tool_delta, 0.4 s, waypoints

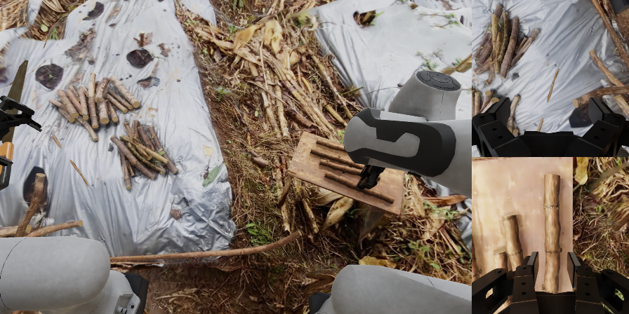R 339 664 363, -2 100 -4, -45 -4 -89, 32. L -470 524 370, 13 97 20, -53 24 -81, 85. Camera 833, 0 84 54, 100 0 0

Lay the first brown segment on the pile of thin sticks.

R500500500500500500501 L500498501500500500500
